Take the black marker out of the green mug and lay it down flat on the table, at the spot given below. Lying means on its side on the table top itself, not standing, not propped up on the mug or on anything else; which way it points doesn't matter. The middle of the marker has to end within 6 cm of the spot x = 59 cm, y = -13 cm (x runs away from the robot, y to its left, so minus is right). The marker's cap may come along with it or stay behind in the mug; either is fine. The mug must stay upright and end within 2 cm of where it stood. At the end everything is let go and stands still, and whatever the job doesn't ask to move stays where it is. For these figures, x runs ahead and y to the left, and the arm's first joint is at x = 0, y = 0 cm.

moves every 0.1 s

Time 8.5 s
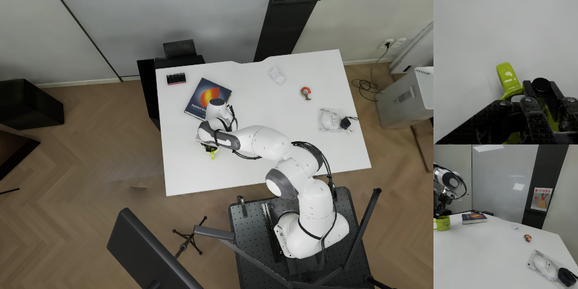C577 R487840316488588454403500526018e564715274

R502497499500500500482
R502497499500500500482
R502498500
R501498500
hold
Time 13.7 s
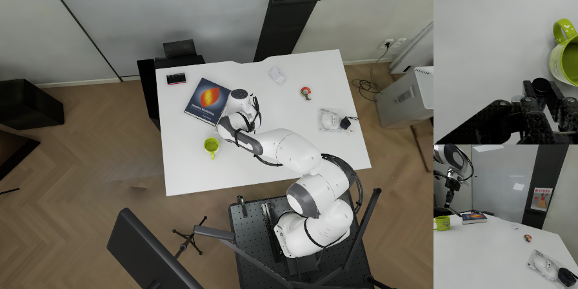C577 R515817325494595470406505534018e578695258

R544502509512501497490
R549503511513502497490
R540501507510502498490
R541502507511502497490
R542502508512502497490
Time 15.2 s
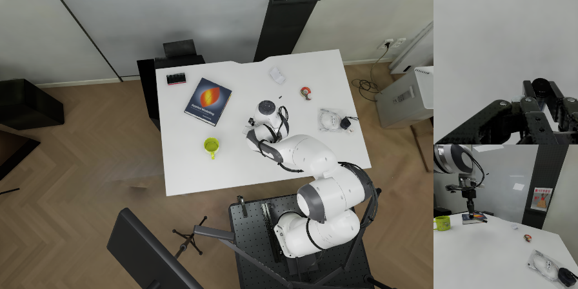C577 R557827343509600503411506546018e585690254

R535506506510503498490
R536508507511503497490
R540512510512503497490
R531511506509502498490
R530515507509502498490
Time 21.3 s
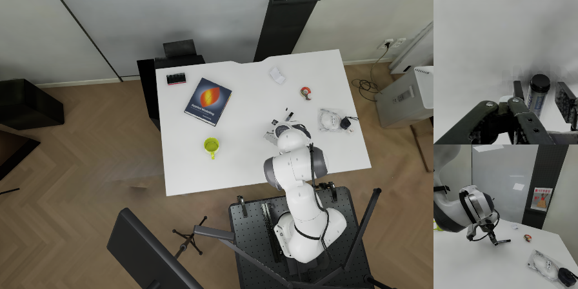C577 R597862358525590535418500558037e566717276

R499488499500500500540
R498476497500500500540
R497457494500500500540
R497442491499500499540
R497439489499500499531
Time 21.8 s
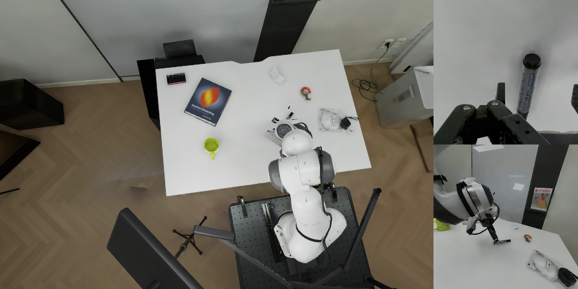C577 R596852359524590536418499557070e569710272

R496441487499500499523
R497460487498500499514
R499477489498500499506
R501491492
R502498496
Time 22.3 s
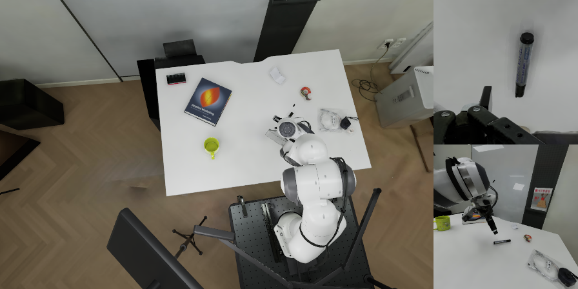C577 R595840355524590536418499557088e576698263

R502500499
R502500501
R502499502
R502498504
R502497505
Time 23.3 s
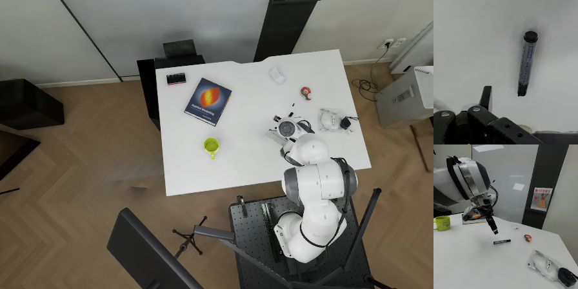C577 R596840356525590535418501557088e577698263

hold
hold
hold
hold
hold
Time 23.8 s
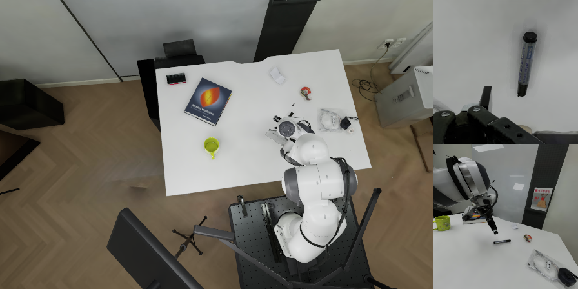C577 R595840355525590535418500557088e577698263

hold
hold
hold
hold
hold
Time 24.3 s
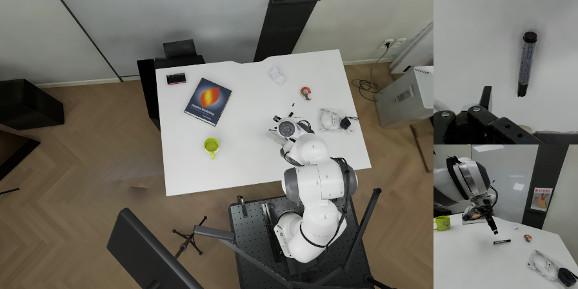C577 R595840355525590535418500557088e577698263

hold
hold
hold
hold
hold
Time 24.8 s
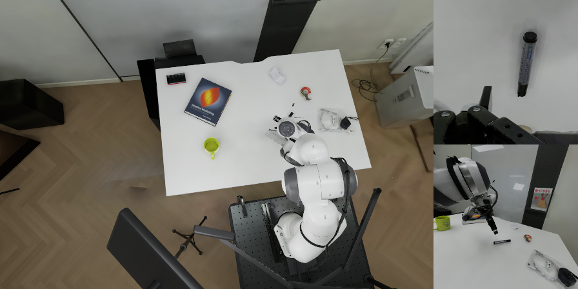C577 R595840355525590535418500557088e577698263

done
